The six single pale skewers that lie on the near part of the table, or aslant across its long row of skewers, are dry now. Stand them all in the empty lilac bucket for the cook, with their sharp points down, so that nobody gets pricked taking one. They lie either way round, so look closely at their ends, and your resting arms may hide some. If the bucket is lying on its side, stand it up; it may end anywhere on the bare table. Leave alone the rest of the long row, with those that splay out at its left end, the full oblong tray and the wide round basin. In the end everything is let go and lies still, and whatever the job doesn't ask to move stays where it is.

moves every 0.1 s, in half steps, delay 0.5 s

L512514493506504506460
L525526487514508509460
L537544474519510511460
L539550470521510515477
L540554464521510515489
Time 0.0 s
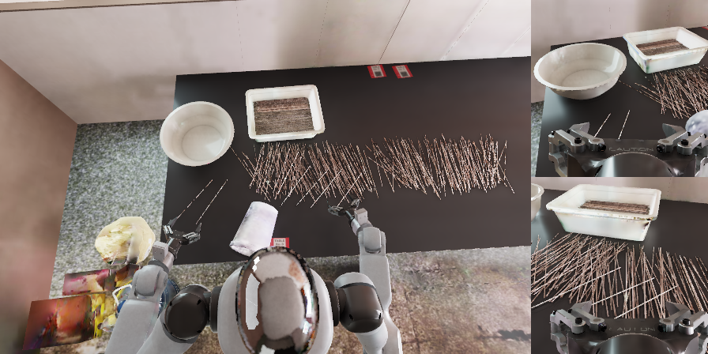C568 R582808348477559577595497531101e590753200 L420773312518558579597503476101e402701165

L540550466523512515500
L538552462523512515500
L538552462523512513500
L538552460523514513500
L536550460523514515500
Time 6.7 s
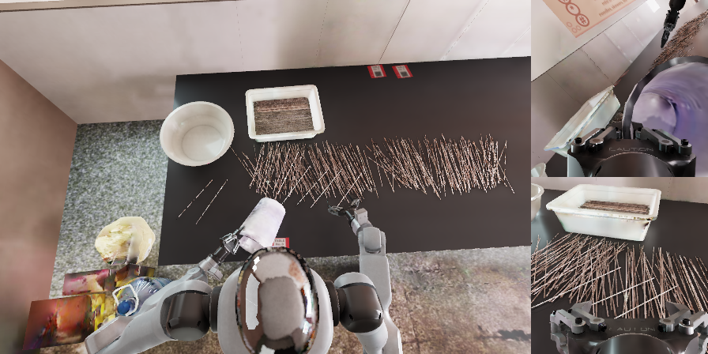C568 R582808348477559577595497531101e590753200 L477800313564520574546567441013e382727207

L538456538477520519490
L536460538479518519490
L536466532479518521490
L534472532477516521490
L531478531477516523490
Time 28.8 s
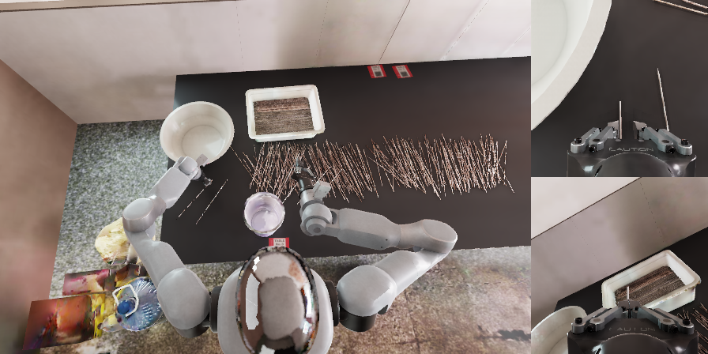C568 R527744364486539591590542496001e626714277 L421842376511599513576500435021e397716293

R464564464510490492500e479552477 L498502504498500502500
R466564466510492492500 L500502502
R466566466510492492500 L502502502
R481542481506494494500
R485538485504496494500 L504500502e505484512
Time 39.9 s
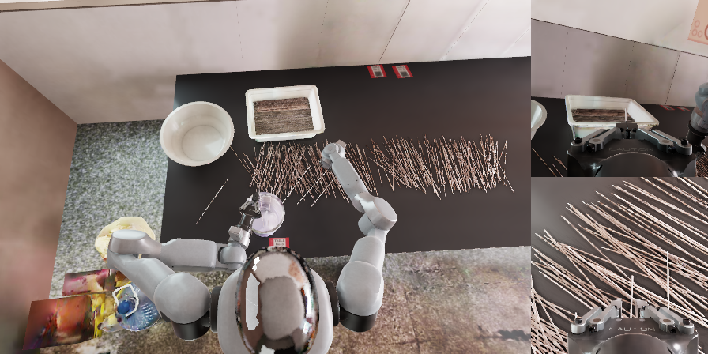C568 R580839394511598517577502436019e593733299 L492767343530517594595483473001e385723271

R504502504e495486514 L502518494
R504500504e499486512 L502516494e501516480
R510498504 L502514496e501518476
R510500502 L500512498
R506500502498502500500 L498510498
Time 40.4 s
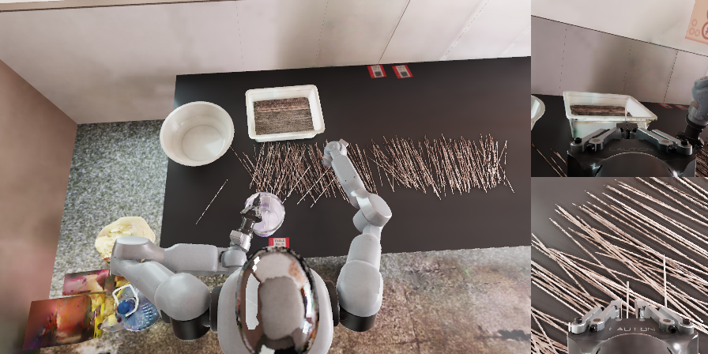C568 R583841395511598514576501435019e590732302 L492774340531517594595484472001e385728268

R506500502 L500512496
L502508498
L502504500e500506490
Le500504490
hold
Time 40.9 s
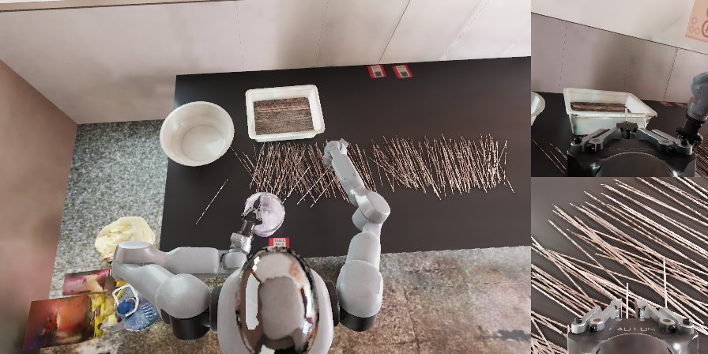C568 R584842395511599512575500434019e588731303 L493778338531517593595484472001e386731264

hold
hold
hold
R500504502 L500500502500500500520
R500508502 L500498500500500500520
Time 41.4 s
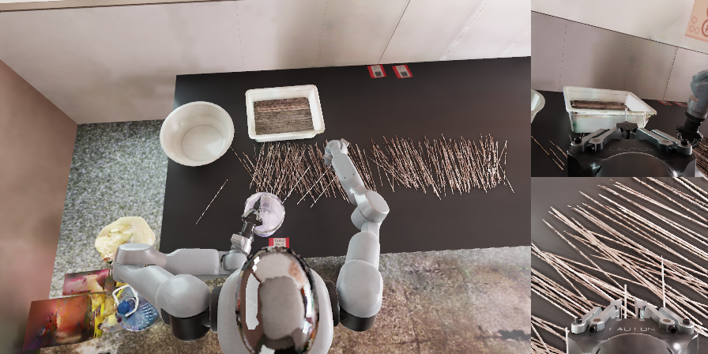C568 R584842396511599512575500433019e587730304 L493779338531518593594483472001e386732263

R500512502 L500500500500500500516
R500512502 L500500500500500500505
R500508502
R502506500 Le497506486
R502506500 Le497506484
R502508500
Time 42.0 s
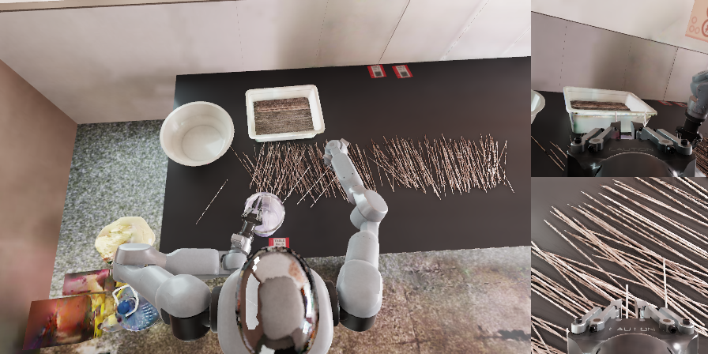C568 R584843396511599512575500434019e586730305 L493779338531518593595484472018e386732263

R500508500
R500508498
R500500500
hold
hold
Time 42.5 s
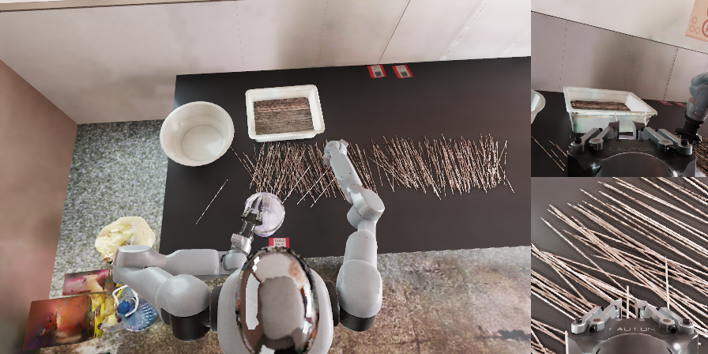C568 R584845397511599512575500433019e584730305 L493779338531518594595483472019e386732261

hold
R500506500500500500490
R500512500500500500490
R500512498500500500483
R498512494500500500489
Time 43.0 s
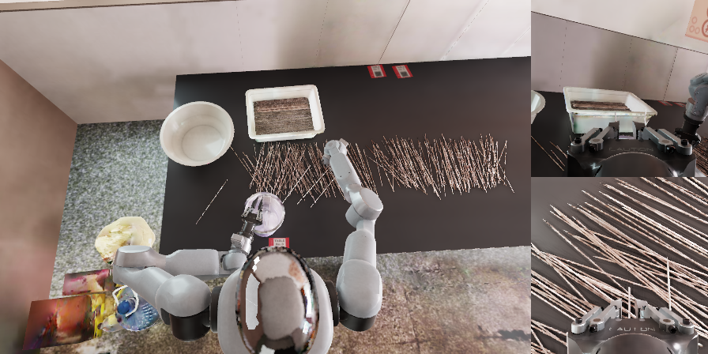C568 R584845397511599512575500433019e583730306 L493779338531517593595483472019e386732261

R498510494
R498508496
R500484494
R498460494
R484440507504500502500 L498496496
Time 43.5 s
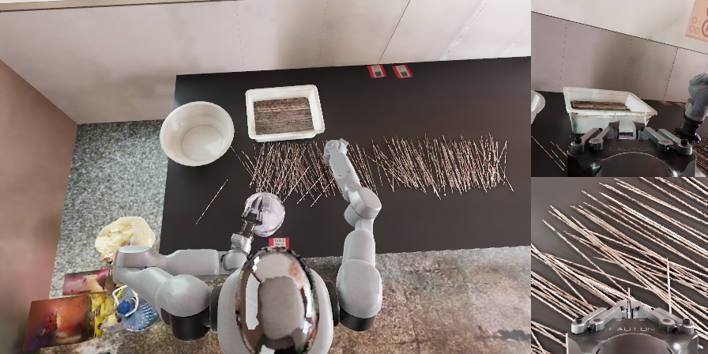C568 R584845398511599512575500434001e583730306 L493779338531517593595483472019e386733261

R463434516510500506500 L498492492
R463452512508500506500 L498492492e495502482
R460438508510502506500 L491470470e482492467
R450412510514504505500 L482444449
R441392515518502507500 L481432435
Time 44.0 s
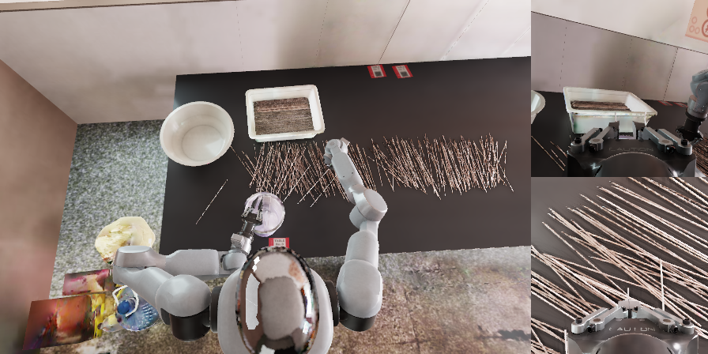C568 R585839397512599512574500433001e588729304 L493778338531517593595484472019e385732260

R435394513518500509500 L483434433
R460438504512500505500 L492462460
R484480501 L499486486e495498482
R500502496 L500500500e499504488
R504502498
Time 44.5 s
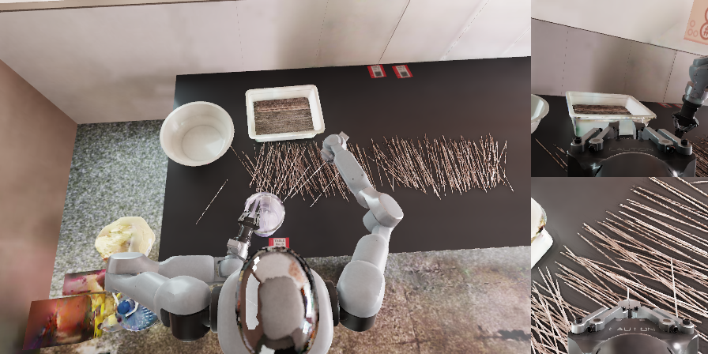C568 R574819400508597523572510431001e598728300 L489769329531517594595484472019e381729254

hold
hold
hold
hold
hold
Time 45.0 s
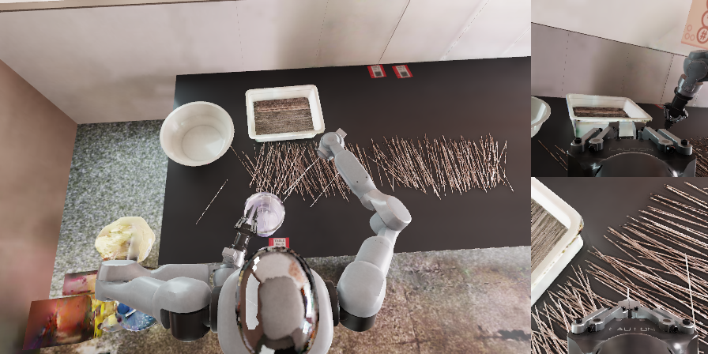C568 R568811401505596528572516432001e602726298 L488764324531517593594483472019e378726249

R488482501504500502500 L486500497506506508500
R476464499508502504500 L470500495513512517500
R462446498510502506500 L452506494517514525500
R456440496512500505500 L448506492519518529500
R456438496512500505500 L446510493517518531500
R456438494512502505500 L446510495517518531500
R456438494514502505500 L450512496519518529500
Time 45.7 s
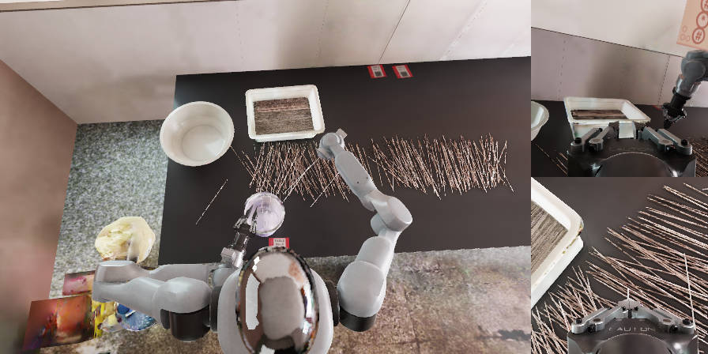C568 R567808401505595531571518431001e604726297 L485764324534515593594490467019e375721247

R456438494514500505500 L448516496519518529500
R458438492514500505500 L452522498517520531500
R458436492514500507500 L454526500517520531500
R457438490514500507500 L458530502517518529500
R459438490514502505500 L460534504516518531500
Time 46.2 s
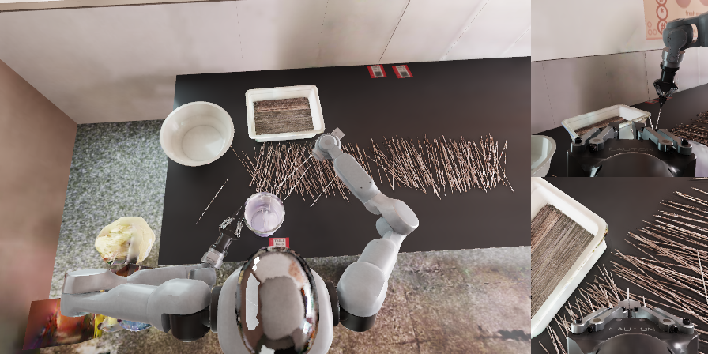C568 R558794400502592540568528432001e607725294 L475764322546510588587518453019e368705241

R457438490512500505500 L464534504516520531500
R457436488514498505500e510484502 L462534506517522531500
R461434490516498505500e512480501 L464538506516522531500
R459434486514498505500 L464540508516520531500
R461436482514496505500 L468538506515520529500
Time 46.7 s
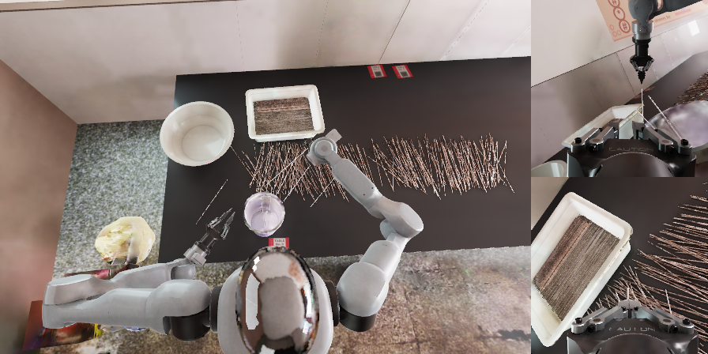C568 R548778398498585552565541435001e610724292 L464771321560511579566549443019e366694235

R463434480514494505500 L468540506513520529500
R465436476514492503500 L468538508513522529500
R465436472514490501500 L470538507516522531500
R464438468516486499500e522474495 L470540509516522531500
R466440466516486499500e524470493 L472540507513522529500
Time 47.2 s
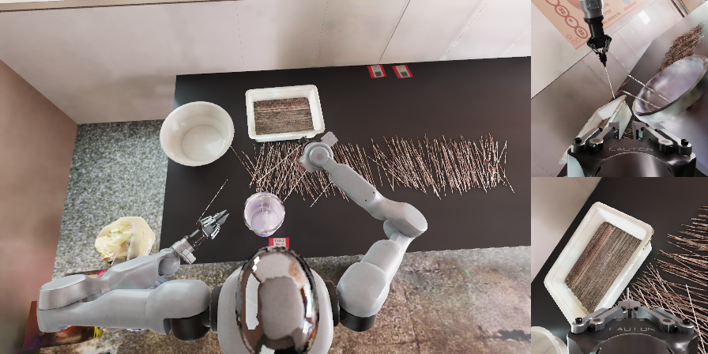C568 R538762394494578562563551441001e612722292 L457780321571518568537572442019e366692235

R466446460516484497500 L470538509513522529500
R464446456518482495500 L470538507513522529500e502510498
R464450454520480491500 L472538507513522529500e502512498
R462452452522480491500 L472538507511520529500
R462466452525480487500 L472538509511522529500
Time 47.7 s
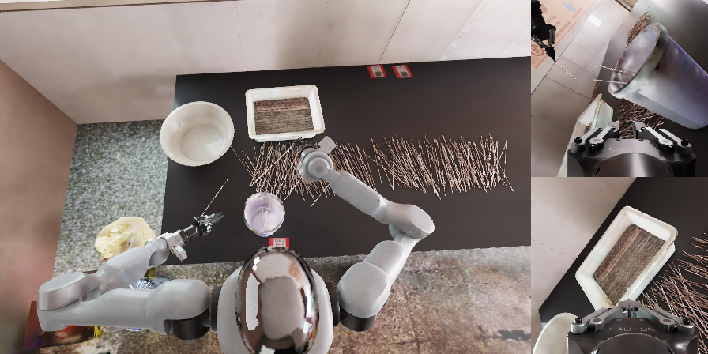C568 R531748387488570570567558454001e616718290 L450790322577531556504585447019e366692235

R464478450527478483500 L472538507513522529500
R466500450527480479500e512494489 L472536509513522529500
R468508455527482477500 L472538507511522529500
R464514456527482479500 L473536511513522529500
R464512456527482481500 L472538507513522529500
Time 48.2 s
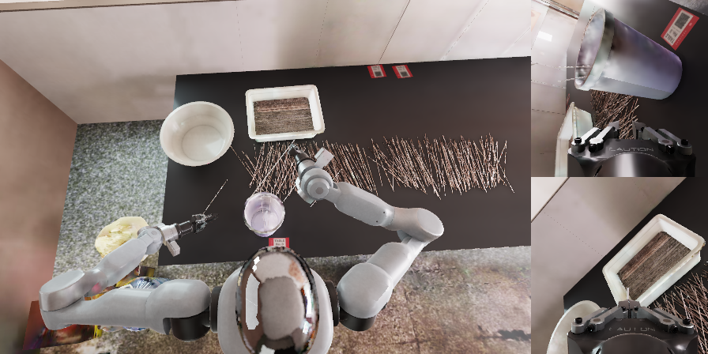C568 R523735377481556581577559477001e620715288 L444800322577547543470586459019e366694236

R462520452527484481500 L472538507511522529500
R460518452529484481500 L472536509511522529500
R455528448527482481500 L475536511513524529500
R458532450527482483500 L474536507513524529500
R464548452521486487500e493544472 L474536507511522529500
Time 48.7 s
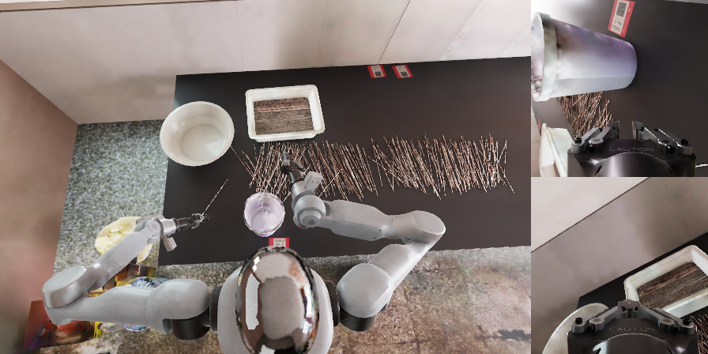C568 R516734368477538590588547502001e621716285 L438810323571561535444579476019e366696239

R470562455516488489500e492546468 L472538505511522529500
R478574461506492494500 L476538505511524527500
R486576469500494498500 L474538505511524527500
R489574473498494500500 L472538507511524527500
R491576472500494500500 L472538505511524527500
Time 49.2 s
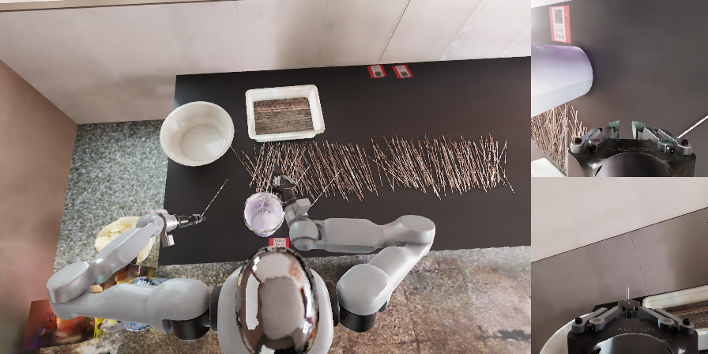C568 R506736357469516594592528526001e620721283 L430820324559576528421561499019e367698242

R489574473e493532472 L474538505511524529500
R489576475500496498500e491534470 L474536505511522527500
R493548484 L490520502507514516500
R497542488 L490520500505512514500
R491538486500496500500 L484522503507514518500
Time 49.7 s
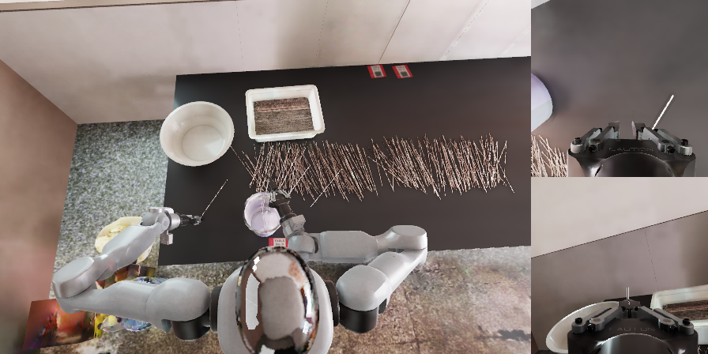C568 R501753347462510592591525535001e618730276 L422831325541587526410535526019e368701245

R493546484 L488522501505514516500
R498530492 L492516500502510510500
R496526490 L494512502504508508500
R496522492500498500500e499514480 L488512503504508510500
R496522492e499512478 L492512500502506508500
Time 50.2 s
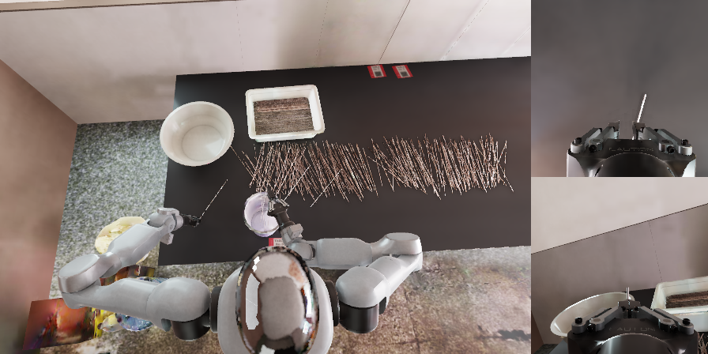C568 R499766342460511591590524537001e617735272 L417839326528592527410515541019e369703247

R500518494 L496510500502506506500
R498514494 L494508500502506506500
R498514496500498500500 L496508500502504506500
R496516494 L496508502502504506500
R498516494 L498508500502506504500
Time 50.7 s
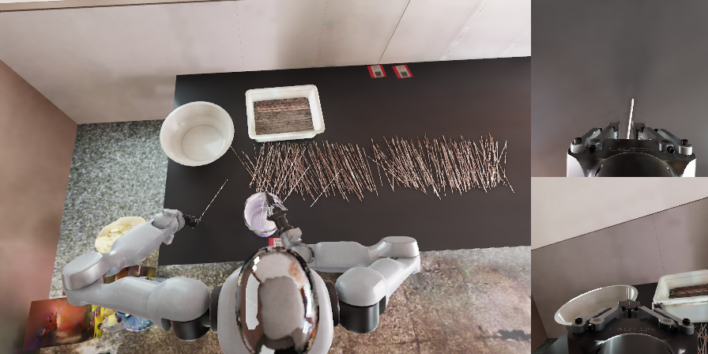C568 R498772340459511590589524538001e616738269 L414842326522593528413506548019e369705249

R498510496e499508486 L500506498
R498504498e501506486 L498504498
hold
hold
hold
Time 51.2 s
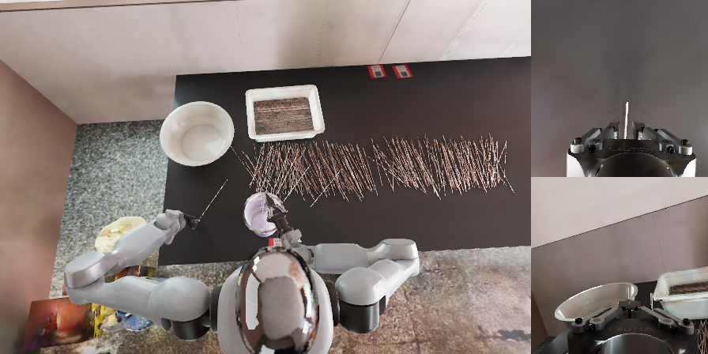C568 R498775339458510590589524539001e615739267 L413844327519594530415501552019e370706250

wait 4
R500502500500498500519 L502504500
R500502500500498500519 L502510500
R504502502500500500516 L500512500
R502498502500500502505 L498510500
L498508500
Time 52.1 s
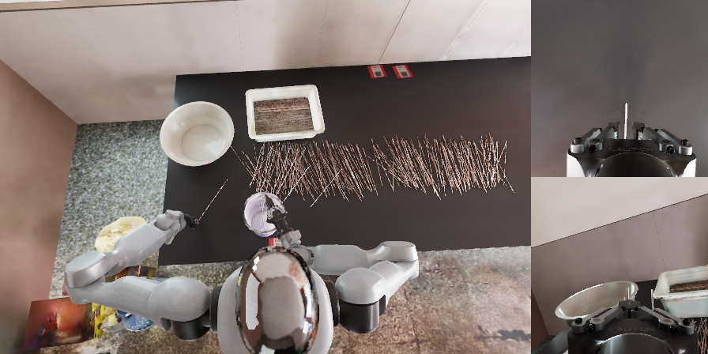C568 R497776339458511590589524539001e615740266 L413844326519594530415500553019e370706250

Re499506488 L500506500
Re499506486 L498506500
L498506500
L498506500
L500500500
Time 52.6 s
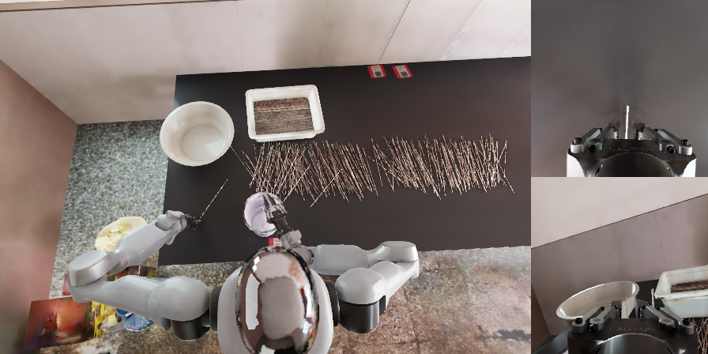C568 R497776339457510590589525539019e615740266 L413846326519594530415501553019e370707251

hold
hold
hold
L500504500500500500490
L500510500500500500490
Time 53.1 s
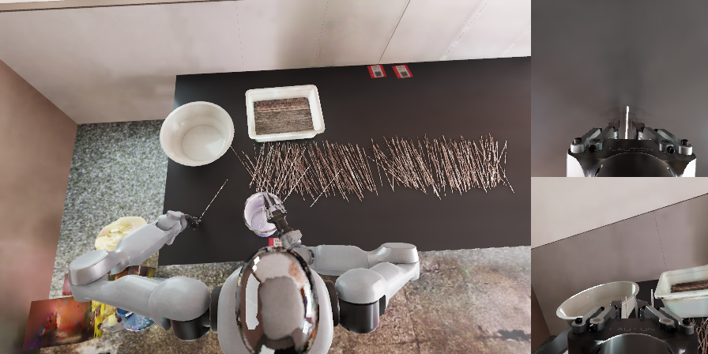C568 R497776339457510590588525540019e616740265 L413847327519593530415501553019e371708251

L502510500500500500484
L506510496500500498490
L504504494
L502502492
L502476490
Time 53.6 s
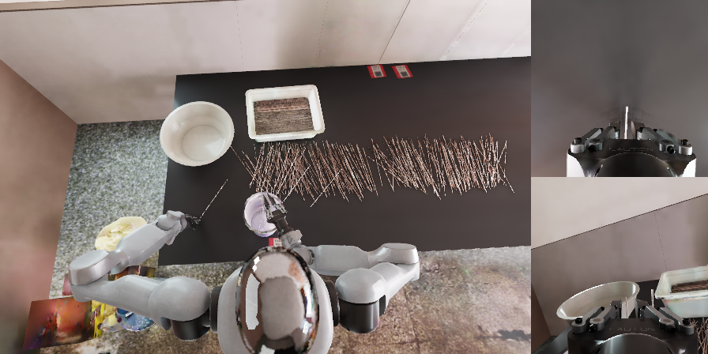C568 R497776339457510590588525540019e616740264 L413847327519593530415500553014e371708251

L500454490
R500494500 L516438495498496500500
R500488500 L538436492496490498500
R500488500e503502488 L542452494498492496500
R500466502e507498488 L545440486496490496500
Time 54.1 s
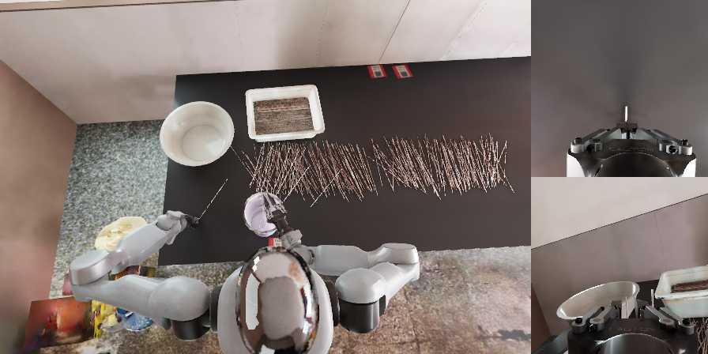C568 R497776339457510590588525540019e616740264 L413847326519594530415501553001e370707250

R500444500 L555418475492486496500
R498428500 L573400479492486494500
R498426500 L575400476492486494500
R498454500 L545438488498494496500
R498480500 L518476499
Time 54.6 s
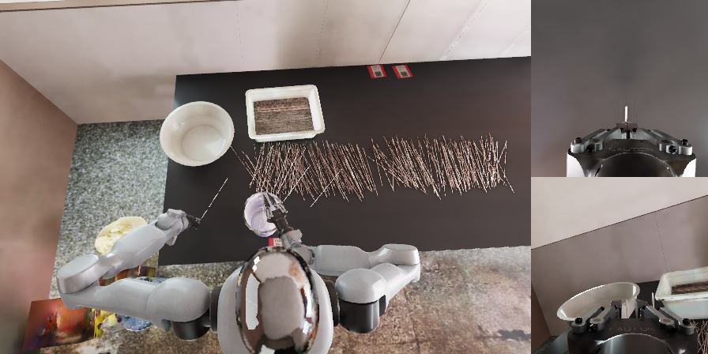C568 R498773339457511590589524540019e617740263 L419834322517595527411503545001e368701246

hold
hold
hold
hold
hold
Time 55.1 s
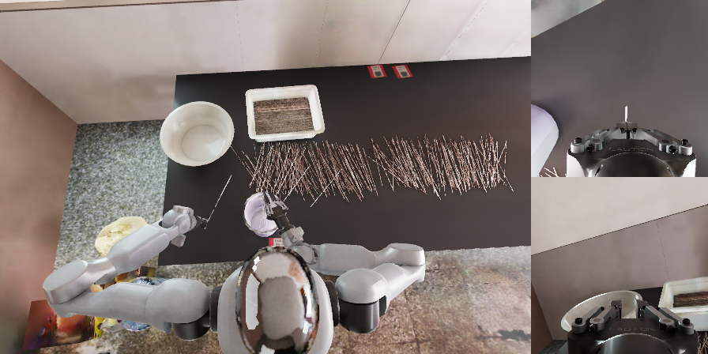C568 R497761339457510590588525540019e619737263 L431816318518596523408508537001e367696242

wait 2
R514502505502492492500 L512484495498494498500
R528504509503484482500 L526466493496490496500
R543504516505480474500 L538448492496488494500
R545502514505476474500 L540442492496486494500
R549504516505476472500 L542440490496488492500
R549506516505478472500 L542440490496488492500
R547506516505476472500 L540440490494488492500
R549508516503476472500 L542438490494488492500
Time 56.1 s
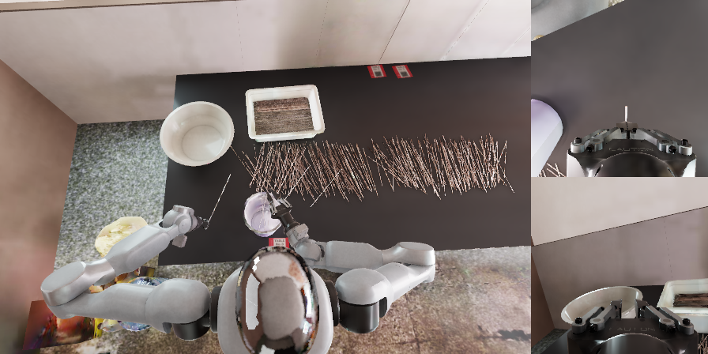C568 R502762340449515585586514549019e626727263 L435811316519596522405511530001e366695241

R551514520505478472500 L536438492494490492500
R547518518505478472500 L538438490494490492500
R547528516503478472500 L534436490492492492500
R545530516503478474500 L536436490492492492500
R541538514503478474500 L532436492494492492500
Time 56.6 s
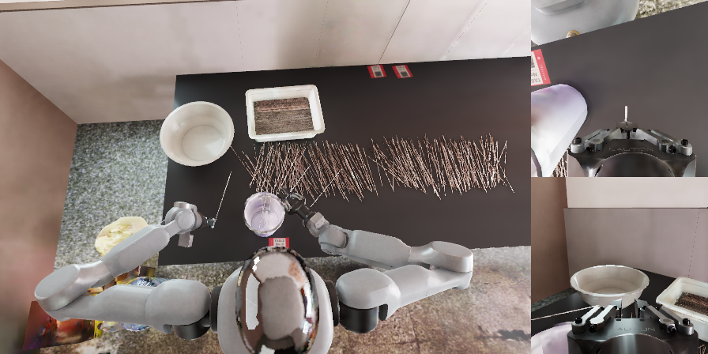C568 R513765343436527572573493568019e637707258 L445796313522596518403519517001e366692240

R539542512503478472500 L536438490494492490500
R537544510503480472500 L532438490492492490500
R535544512503480474500 L530436491492492490500
R531548511501478474500 L530436491492494490500
R531548511501478474500e494518510 L531436488492494490500
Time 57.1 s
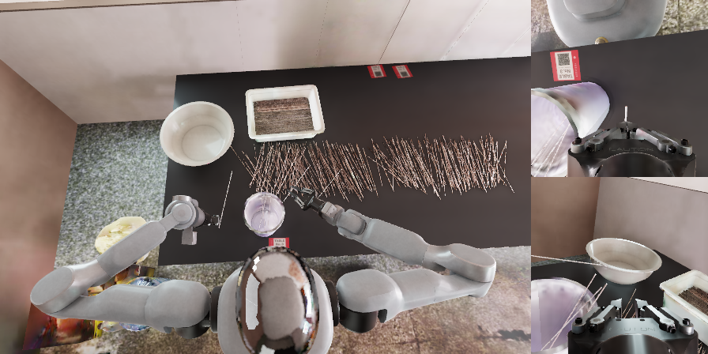C568 R523772344430542558553476581019e640697255 L454780309528595512404528506001e366691241

R529546511501480476500e494520510 L532436490492494490500
R528550507501482476500 L531436488490494490500
R526552505501480476500 L529438489490494490500
R526548505499480476500 L529438489490494490500
R526548505499480476500 L529438487487494489500
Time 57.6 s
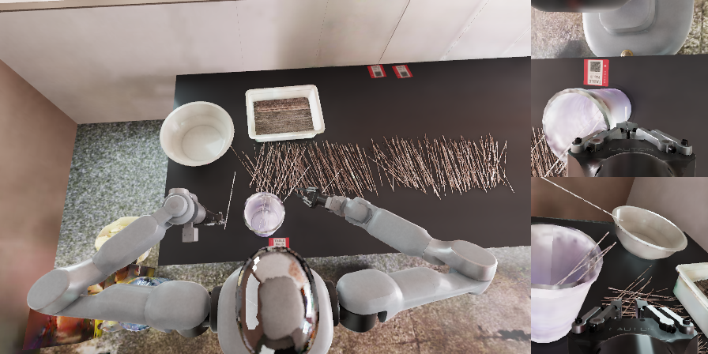C568 R531784345432559544527465589019e639697257 L462764305536593505407536496001e366689242

R524546507501480476500 L529438487485494489500
R524546507499482476500 L529440485483494489500
R524546505499482476500 L533442482483494489500
R522546505499482476500 L535448478477496487500
R522546503499482478500 L537452472471498485500
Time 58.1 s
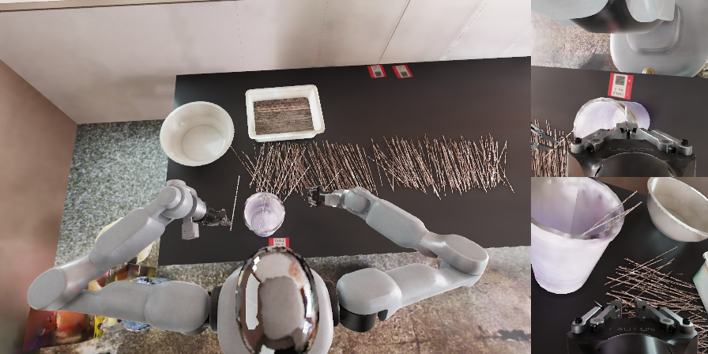C568 R537797346439573532502462592019e637701262 L470748300545589497411544486001e366688245

R522542505499482478500 L537468468467500486500
R524542503499482478500 L536482464465502488500
R520540503499482478500e481524525 L534494466463502490500
R520542503499482478500e481524523 L533498472463502490500
R516540503499484480500 L532510490462498492500
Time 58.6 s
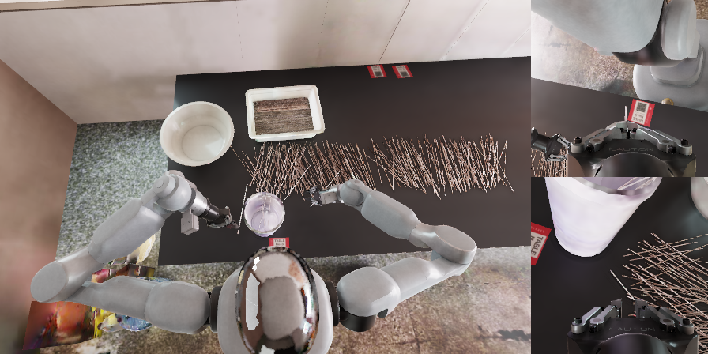C568 R543809346452585522478464591019e633705270 L479734293555581481418550472001e368689252

R518542499499484480500 L530520507462494496500
R518538501499484480500 L527534523462492498500
R518538501499484480500 L526544533464490500500e525516553
R518536503499484482500 L520554537474492501500e522510545
R518534501497484482500 L514558537484494501500
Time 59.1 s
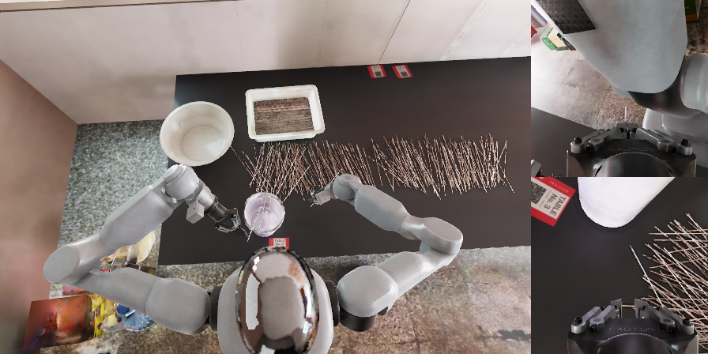C568 R548818347465593515459470586019e629709276 L487732285562567458422547458001e370692260

R518532501497486482500 L510562534492496500500
R516532501499486482500 L508566532
R518532499499486482500 L509564530500498500500
R516532499499486484500 L509564528
R514528501499486484500 L507564526498498498500e517512523
